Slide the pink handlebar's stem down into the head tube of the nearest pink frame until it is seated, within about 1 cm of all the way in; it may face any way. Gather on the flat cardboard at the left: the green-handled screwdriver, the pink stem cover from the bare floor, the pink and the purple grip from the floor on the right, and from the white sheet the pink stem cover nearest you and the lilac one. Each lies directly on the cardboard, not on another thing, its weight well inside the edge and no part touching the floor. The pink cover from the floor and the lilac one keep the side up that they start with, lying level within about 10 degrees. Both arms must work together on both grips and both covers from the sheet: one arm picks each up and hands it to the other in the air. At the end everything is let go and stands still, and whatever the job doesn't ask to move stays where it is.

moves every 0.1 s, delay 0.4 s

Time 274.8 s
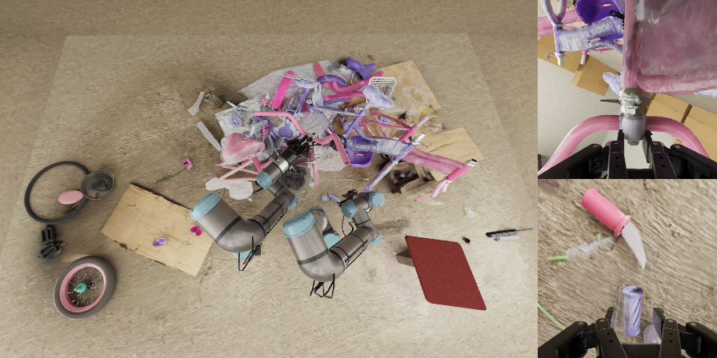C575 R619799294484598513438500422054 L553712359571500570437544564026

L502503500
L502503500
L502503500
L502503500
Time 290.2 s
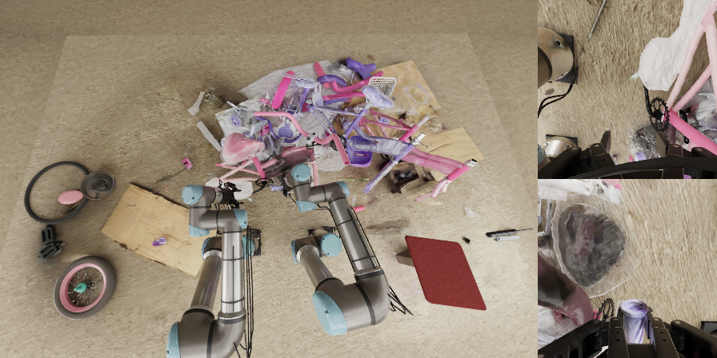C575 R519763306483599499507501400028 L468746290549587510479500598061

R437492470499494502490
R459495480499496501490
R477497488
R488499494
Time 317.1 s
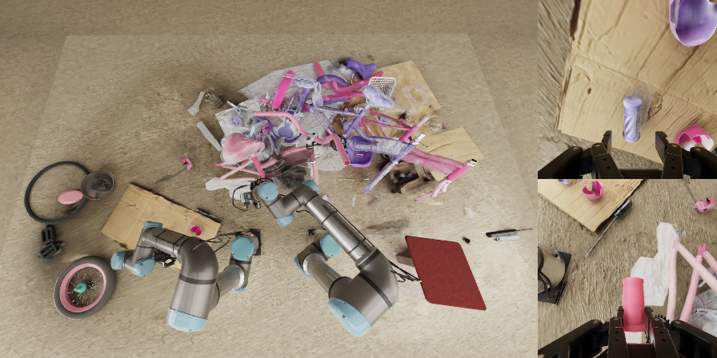C575 R482757293474596508480486597028 L378796219550587502497500600060

L504482543498498504500
L509475560497497505500
L515468576497497507500
L524462589497496508500
L534457599498495508500
L547453606499494508500
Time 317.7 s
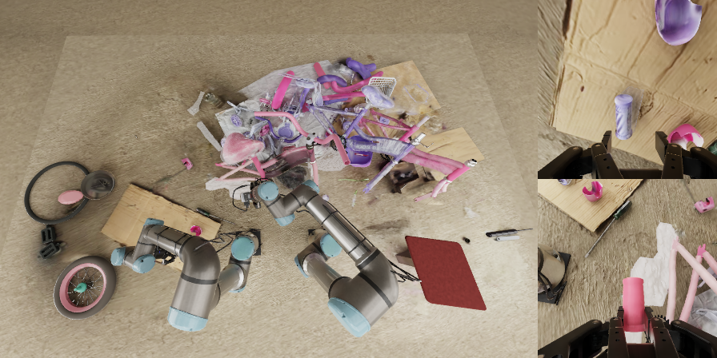C575 R482757293474596509480486597028 L378793226548588501496501600060

L561450608500494507500
L551461583501495505500
L562460580502495504500
L573459576503495503500
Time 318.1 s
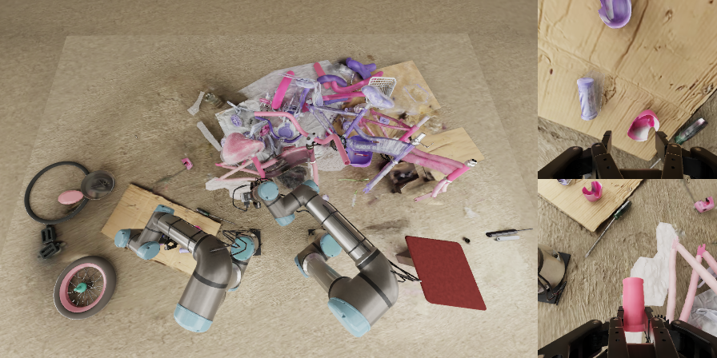C575 R482757293474596509480486597028 L384784248542591500492503600060

L588455577503495502500
L573465559503496501500
L583464554503496500500
L590463546503496498500
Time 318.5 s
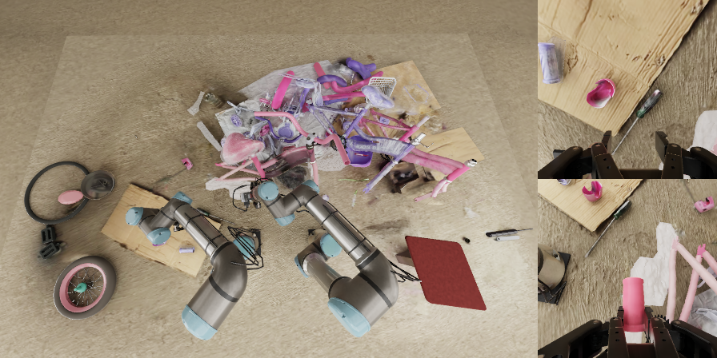C575 R482757293474596509480486597028 L398773269537593503488502599060

L601461540503496496500
L608460532503496494500
L608462522503497492500
L604465511502498491500
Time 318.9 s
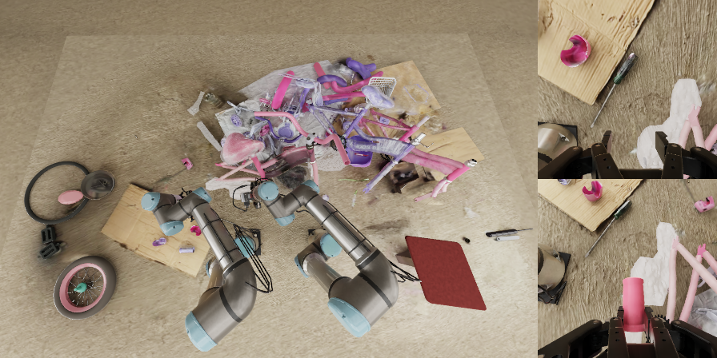C575 R482757293474596509480486597028 L418764285536593506484499599060

L595469502501498491500
L584473496500499491500
L570477492499499492500
L556482490499500493500
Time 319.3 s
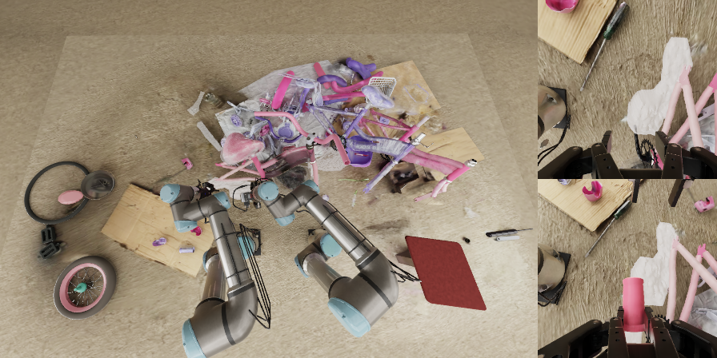C575 R482757293474596509480486597028 L443754293540591510481497598060

L540487491499500495500
L525492493499500497500
L514496496
L507498497
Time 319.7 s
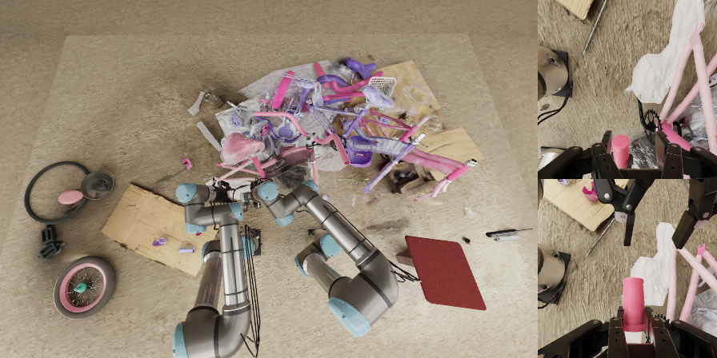C575 R482757293474596509480486597028 L462748292547588511480499598060

L504500499
L502500499
hold
hold
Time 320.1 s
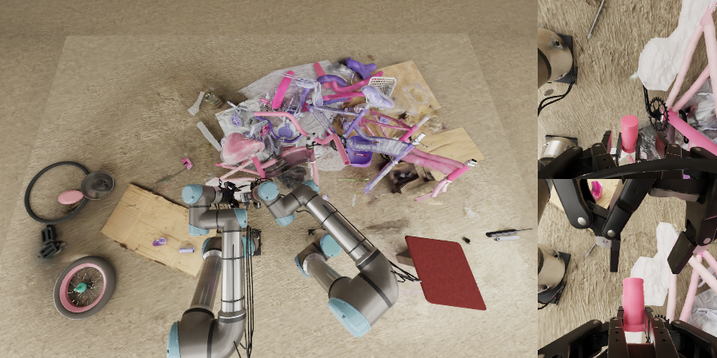C575 R482757293474596509480486597028 L468746290549587510480500598060

hold
hold
L506512502
L519534505
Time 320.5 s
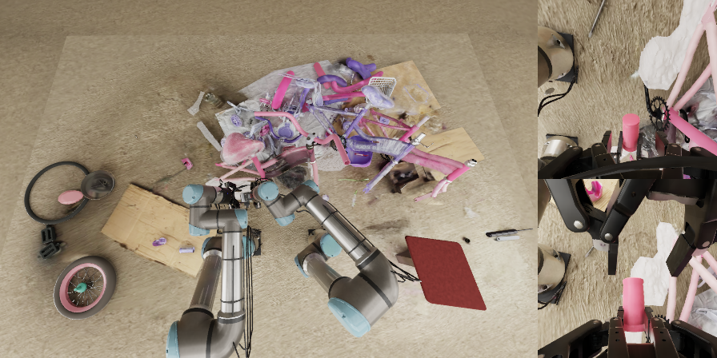C575 R482757293474596509480486597028 L469746290549587510480500598060

L525545506
L522540505
L515528503
L508516501
L504508500
L502504500
hold
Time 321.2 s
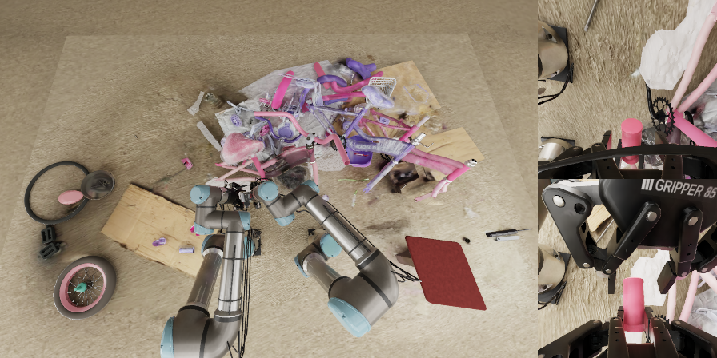C575 R482757293474596509480486597028 L474755291549587510480500598060

hold
hold
L499499500500500500460
L499499500500500500460
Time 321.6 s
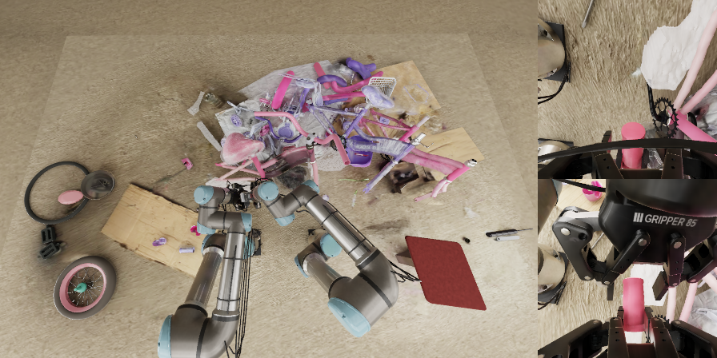C575 R482757293474596509480486597028 L475758291549587510480500598060

L499499500500500500460
hold
L500499501500500500460
L500499501500500500471
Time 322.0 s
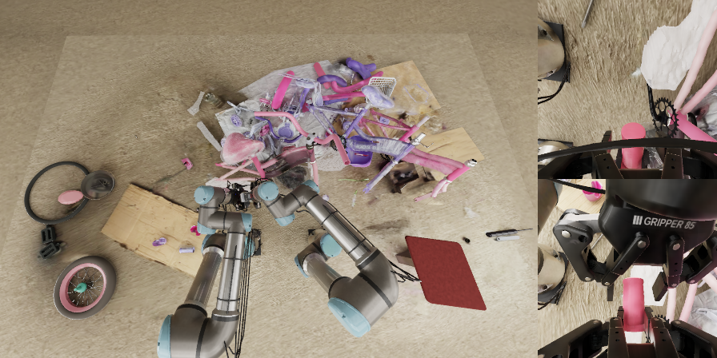C575 R482757293474596509480486597028 L475758291549587510480500598059

L500499501500500500475
L500500501500500500475
L500500501500500500475
hold
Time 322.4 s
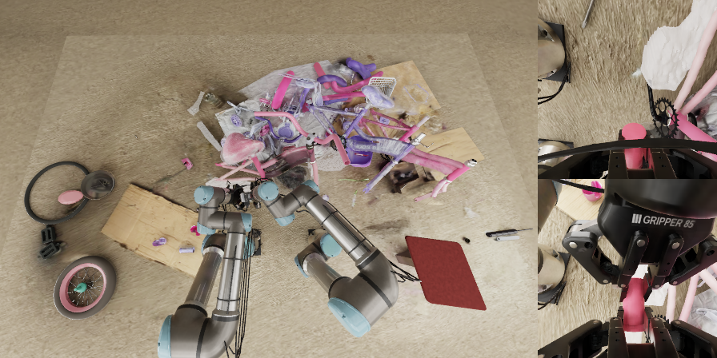C575 R482757293474596509480486597028 L475758291549587510480500598025

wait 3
R500501500499500500526
R500501500499500500526
R500501499499500500526
R500501499500500500526
R500501500500500500519
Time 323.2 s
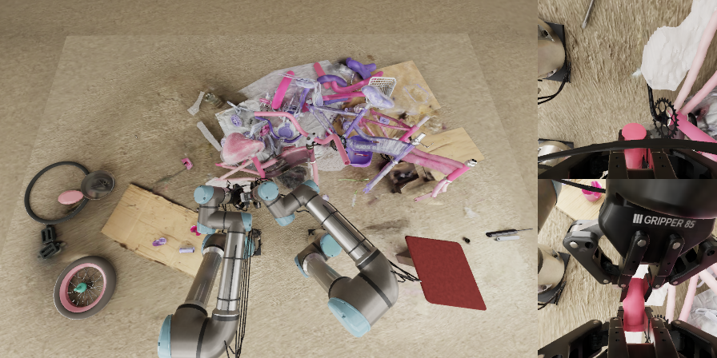C575 R482757294474596509480486597028 L475758291549587510480501598025

hold
hold
hold
hold
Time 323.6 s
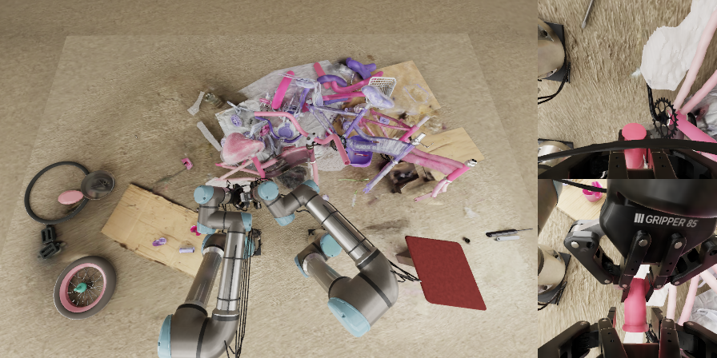C575 R482757293474596508480486597054 L475757292549587510480500598025

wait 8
L492503498
L472512491498498502490
L447523480495496504490
L429531467492495504490
L423534457491494503490
L435528458492495502490
L455519467494497500490
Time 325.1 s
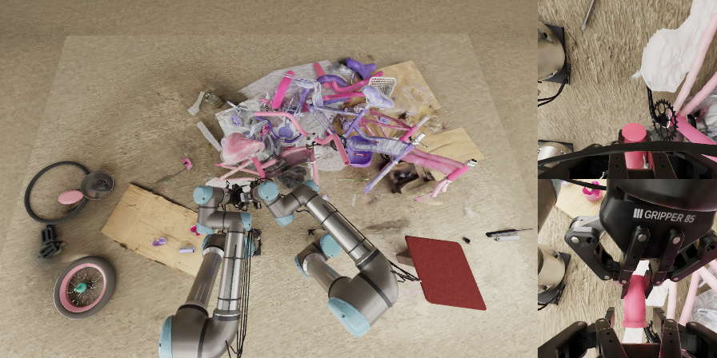C575 R482758293474596508480486597054 L471759291548587510479501598025

L473511479496498500490
L486506488
L493502495
L497501498
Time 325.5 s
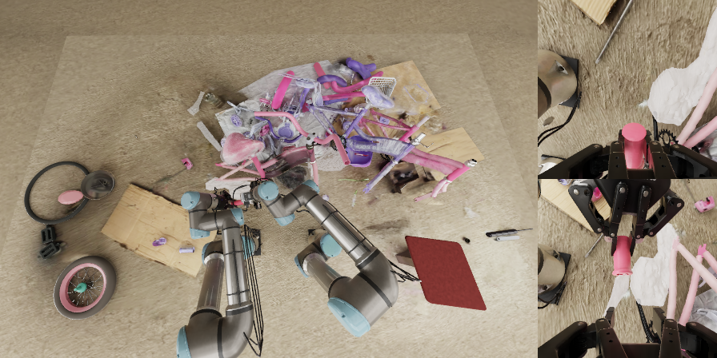C575 R482758293474596508480486597054 L454767281545589505474507596025

hold
hold
L497499502
L490497505501502501490
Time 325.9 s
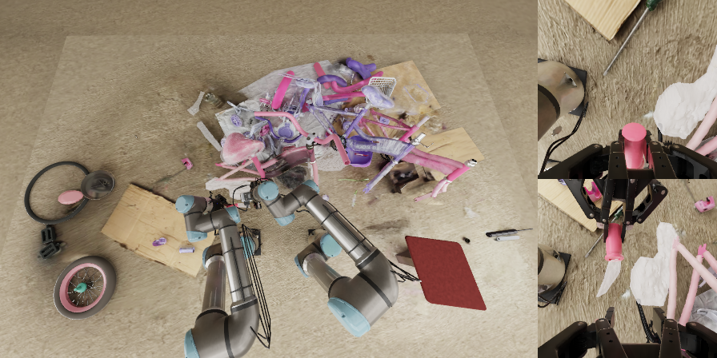C575 R482758293474596508480486597054 L451768279545589504474509596025

L478494511501503502490
L463492518501506503490
L445491524502508503490
L427492528502511504490
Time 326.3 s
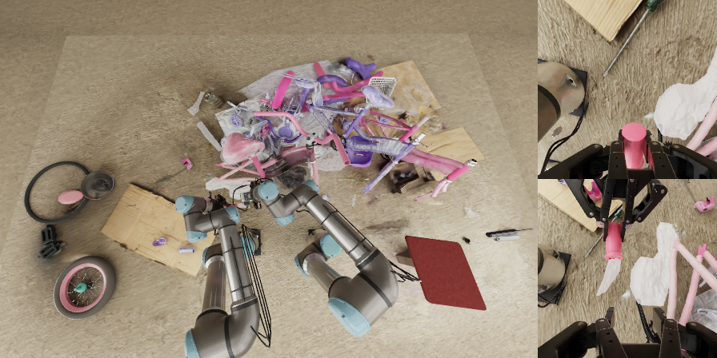C575 R482758293474596508480486597054 L450768279545589504474509596025

L410496529502513503490
L393502526501515503490
L378511521501516502490
L365521512501517500490
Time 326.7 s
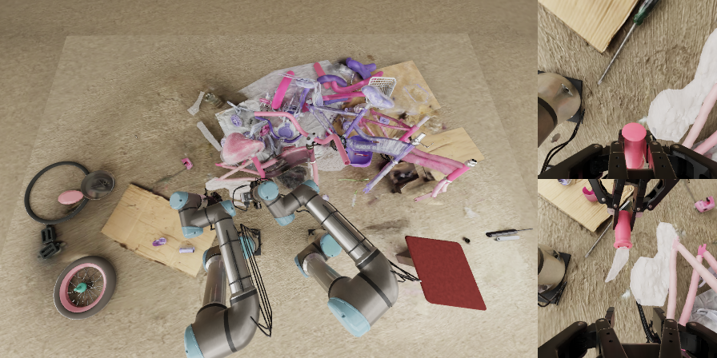C575 R482758293474596508480486597054 L441766283543590503478507597025

L394520505501513500490
L389528495501514498490
L385537484501515497490
L377547473501516496490
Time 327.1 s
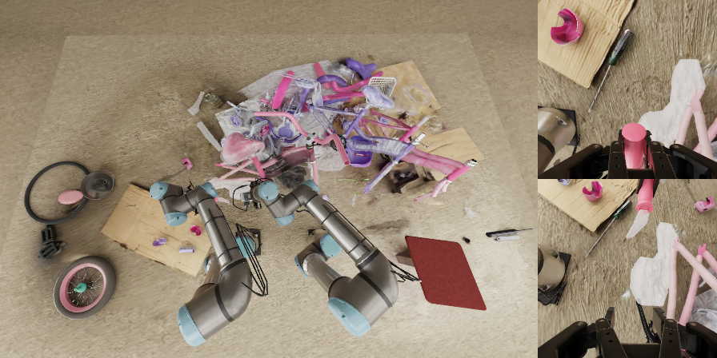C575 R482758293474596508480486597054 L415767290541591498491506599025

L402540475501513496490
L403546466502513495490
L408550459502512494490
L410554452503512494490
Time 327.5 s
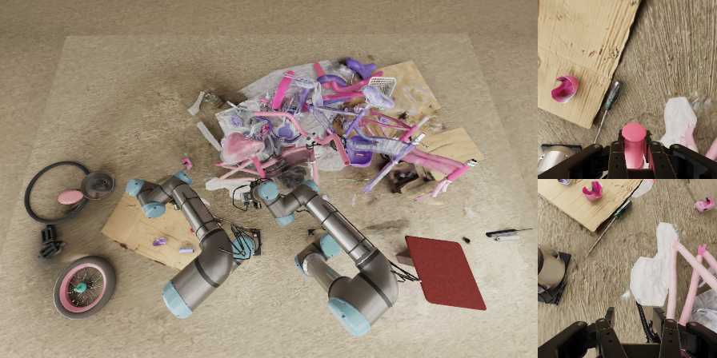C575 R482758293474596508480486597054 L387774289542591494503505600025

L417555450503512494490
L431549453503510494490
L450538463502508495490
L468526475501505497490
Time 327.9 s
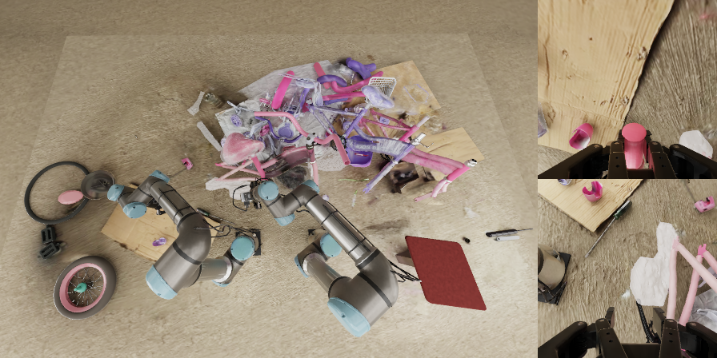C575 R482758293474596508480486597054 L363785280545589491514503599025

L482515486501503498490
L491508493
L496504497
L498502499
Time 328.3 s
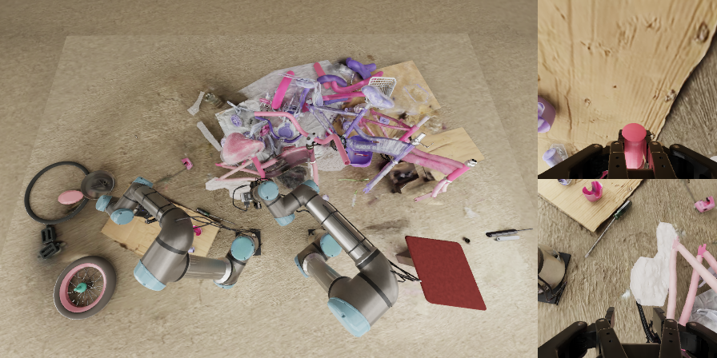C575 R482758293474596508480486597054 L347796270548587489522500598025

hold
hold
hold
L501505501
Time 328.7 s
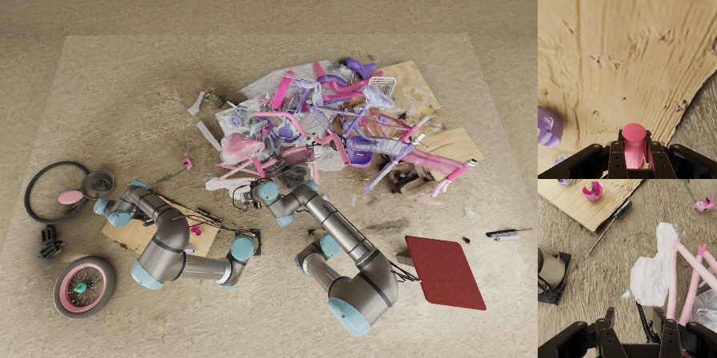C575 R482758293474596508480486597054 L345798268549586489523500597025

L501510501
L501515501
L501519501
L501521501
L501521500
L501519500
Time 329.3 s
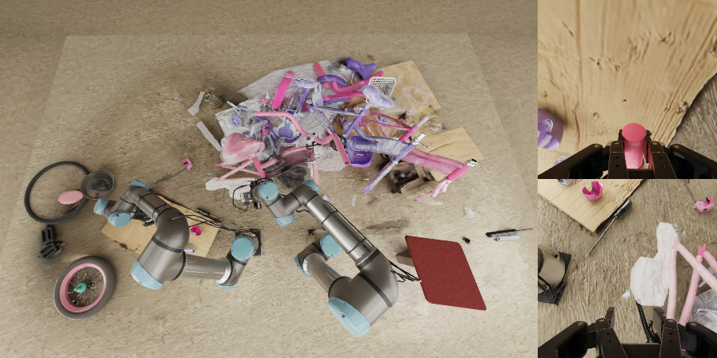C575 R482758293474596508480486597054 L344799268549587489523500597025

L501517500
L501514500
L501513500
L501510500
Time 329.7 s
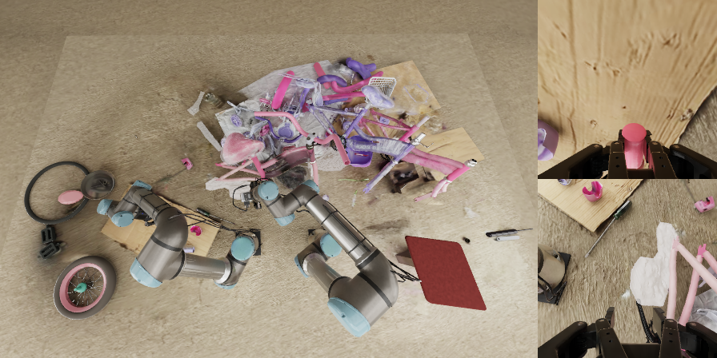C575 R482758293474596508480486597054 L344804268549587489523500597025

L501507500
L501504500499500500527
L502502500499500500527
L501501500500500500527
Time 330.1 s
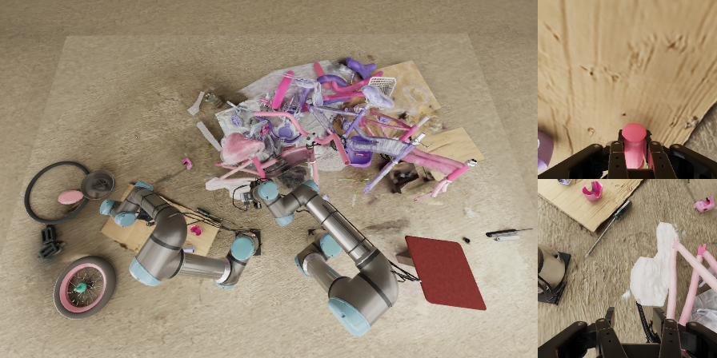C575 R482758293474596508480486597054 L344807268549587489523500597025

L501500500500500500527
L501499500500500500519
hold
hold
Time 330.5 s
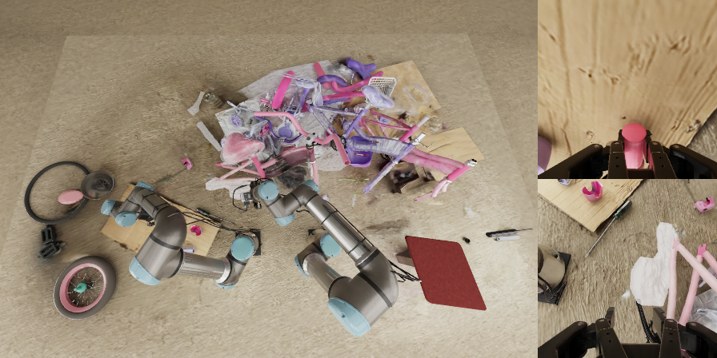C575 R482758293474596508480486597054 L345809268549586488523500597032

hold
hold
hold
hold
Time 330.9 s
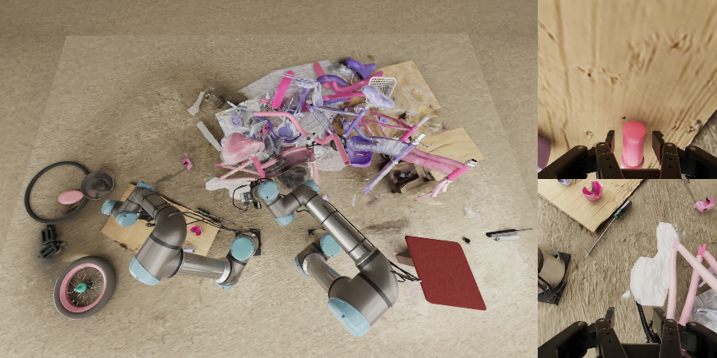C575 R482758293474596508480486597054 L345809268549586488523500597052

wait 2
L499495500
L499489500
L499483500
L499479500
L500482500
L500481500
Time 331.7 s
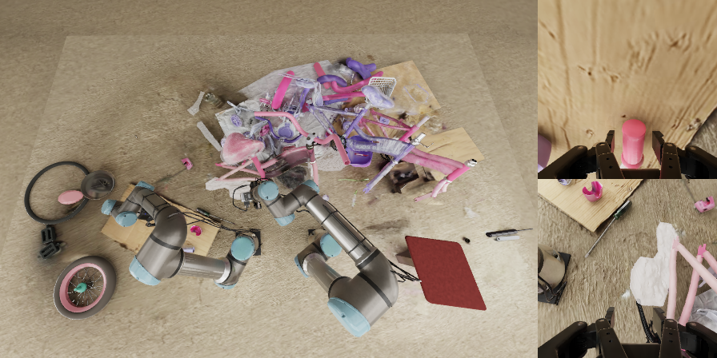C575 R482758293474596508480486597054 L345808268549586488523500597052

L500480500
L500478500
L499476500
L499481500
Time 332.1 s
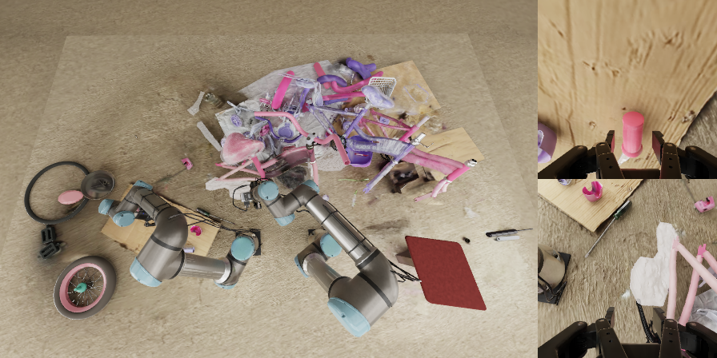C575 R482758293474596508480486597054 L345803268549586488523500597052

L499486500
L500492500
L500496500
hold
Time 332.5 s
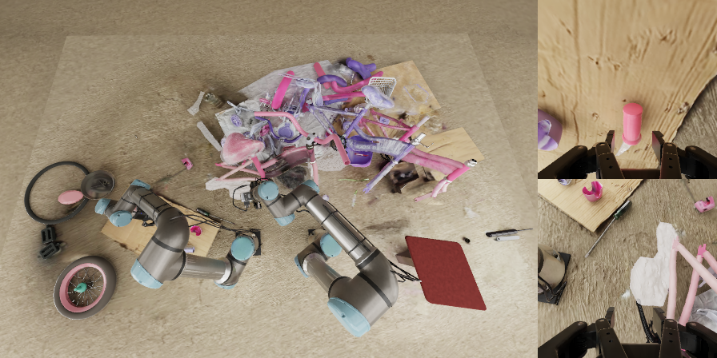C575 R482758293474596508480486597054 L345798268549586488523500597052

hold
hold
hold
hold
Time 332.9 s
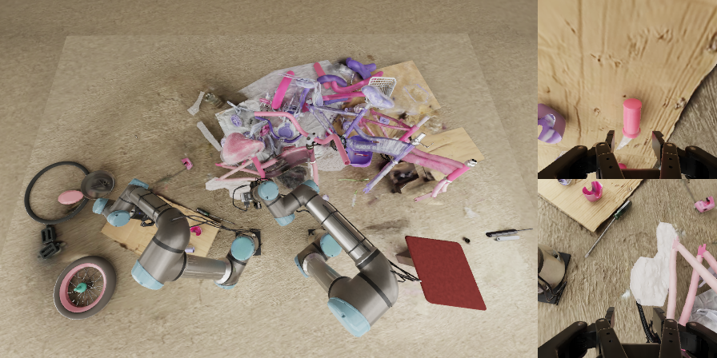C575 R482758293474596508480486597054 L345796268549586488523500597052

R506498502
R522494508
R546488516500500499500
R573483520
R596479520499499498500
R612477514
R618478504
R615482492
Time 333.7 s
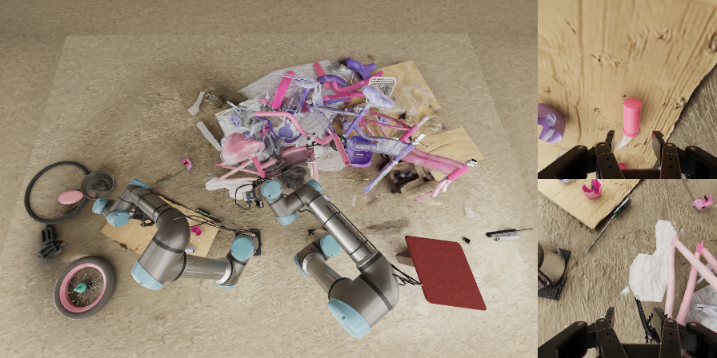C575 R489756296474596508480486597054 L345796268549586488523500597052

R604486482500500501500
R587491476
R567495474
R547498478501501502500
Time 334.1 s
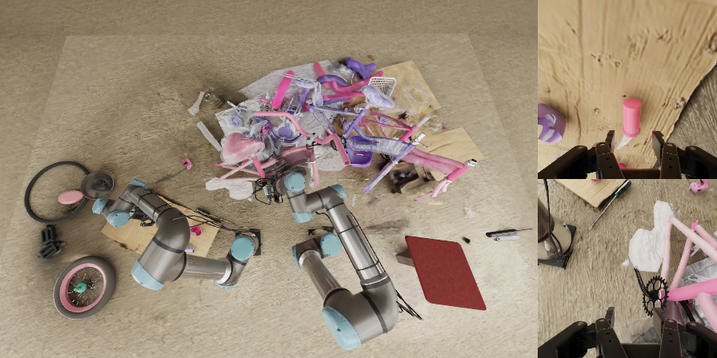C575 R516750300475597508479487597054 L345796268549586488523500597052

R528500485
R516501491
R507501495
R503501497
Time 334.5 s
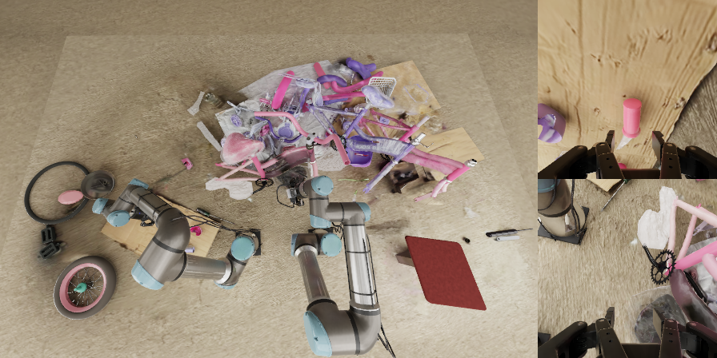C575 R536748294475596508480487597054 L345796268549586488523500597052

R501501498
hold
hold
L503500502
